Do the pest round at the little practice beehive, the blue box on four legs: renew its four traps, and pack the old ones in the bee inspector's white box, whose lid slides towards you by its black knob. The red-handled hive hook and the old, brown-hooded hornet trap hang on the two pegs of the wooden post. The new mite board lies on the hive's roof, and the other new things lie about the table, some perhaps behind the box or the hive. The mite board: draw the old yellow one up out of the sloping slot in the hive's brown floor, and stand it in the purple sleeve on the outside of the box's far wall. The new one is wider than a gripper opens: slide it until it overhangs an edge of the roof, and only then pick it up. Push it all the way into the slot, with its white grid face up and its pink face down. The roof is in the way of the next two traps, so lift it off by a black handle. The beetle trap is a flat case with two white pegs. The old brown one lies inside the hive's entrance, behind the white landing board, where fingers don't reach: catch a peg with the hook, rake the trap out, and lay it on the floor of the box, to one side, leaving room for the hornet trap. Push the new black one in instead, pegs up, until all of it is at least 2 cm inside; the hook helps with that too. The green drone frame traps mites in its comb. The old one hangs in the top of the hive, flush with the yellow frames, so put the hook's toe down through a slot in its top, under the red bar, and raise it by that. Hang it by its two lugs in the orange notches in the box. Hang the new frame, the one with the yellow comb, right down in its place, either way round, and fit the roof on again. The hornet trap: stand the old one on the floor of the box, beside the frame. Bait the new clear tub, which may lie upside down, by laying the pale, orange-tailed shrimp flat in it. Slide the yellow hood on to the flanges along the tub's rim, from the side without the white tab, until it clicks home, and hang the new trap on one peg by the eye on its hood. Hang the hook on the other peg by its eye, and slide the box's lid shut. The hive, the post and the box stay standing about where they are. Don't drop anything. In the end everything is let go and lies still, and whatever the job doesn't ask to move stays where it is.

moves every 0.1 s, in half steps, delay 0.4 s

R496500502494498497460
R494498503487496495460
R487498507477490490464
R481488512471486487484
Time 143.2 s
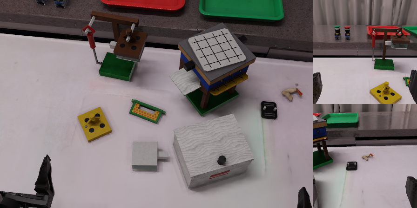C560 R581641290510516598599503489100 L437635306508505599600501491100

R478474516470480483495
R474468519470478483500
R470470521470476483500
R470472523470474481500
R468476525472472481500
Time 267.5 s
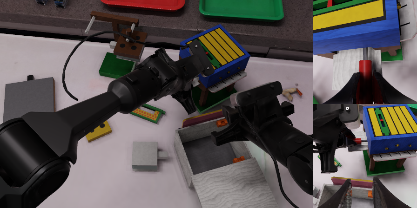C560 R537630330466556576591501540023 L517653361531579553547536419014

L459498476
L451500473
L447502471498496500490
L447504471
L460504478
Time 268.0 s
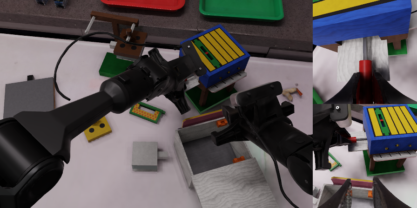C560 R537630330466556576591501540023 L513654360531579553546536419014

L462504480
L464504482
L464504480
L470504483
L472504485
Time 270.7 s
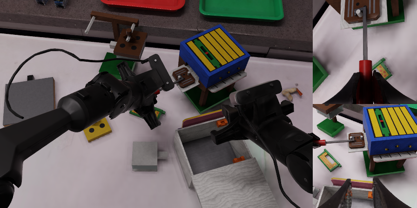C560 R536630332466557575592501540023 L498652351530580552548535420014

R472522539473520493500 L449464533502500500490
R474524541477524492500 L462470526
R472526543481526490500 L472474521
R474524543483526490500 L480476516
R482520536487524489500 L489478513
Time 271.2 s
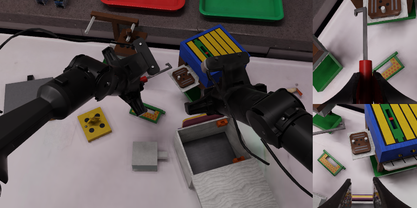C560 R526635344475572564596508528023 L487645357529580552548535420014

R489514527491524491500 L499482508
R494506523495522490500 L505486506
R500500516497518490500 L506486503
R505496512497516490500 L506486503
R513490505499512492500 L506486503
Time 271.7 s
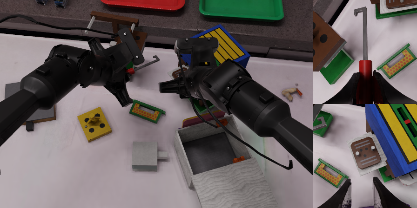C560 R517642354487580559599507513023 L483643359529580552548535419014

R514486503499510492500 L504490504
R516484502501510492500 L504494502
R515484505501510492500 L502496502
R515486505501512490500
R515484505501512490500
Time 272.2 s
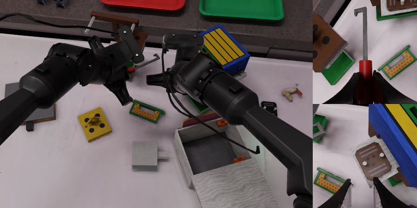C560 R514645358493581558600506504023 L483642360530580553548535420014

R520480498501508490500
R524476496501506492500
R525474493501504492500
R525472493501504492500
R525474491501504492500
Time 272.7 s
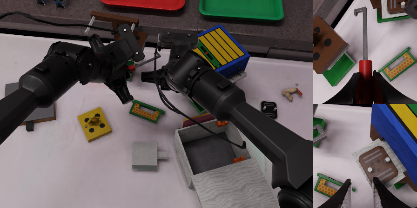C560 R511647360496582558600505499023 L483641360530579553548535420014

R527474491501504492500
R521474494501504494500
R516478496
R510484497
R504490500
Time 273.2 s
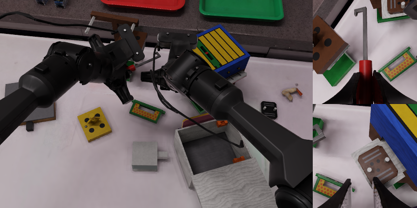C560 R513647360499582557600503498023 L483641360530579553548535420014

hold
hold
hold
R499516508
R500528516
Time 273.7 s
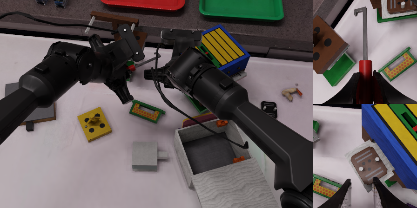C560 R515644359500582558600501497023 L483641360530579553548535420014

R498528516
R496536521
R498536522
R500534524
R500528522
R500524520
R498522520
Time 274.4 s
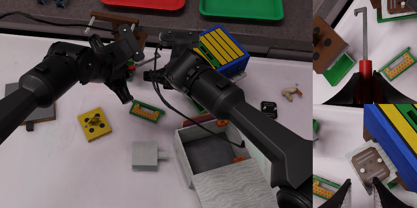C560 R514648361501582557600500498023 L483641360530579553548535420014

R498522520
R500522520
R500516516
R501512512
R499508510
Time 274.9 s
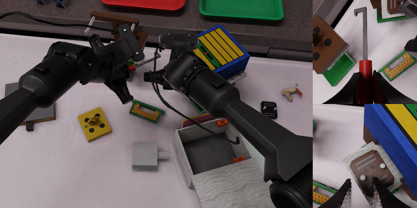C560 R514651363501582557600500498023 L483641360530579553548535420014

R501506508
R501506508
R501506508
R501506506
R500504504
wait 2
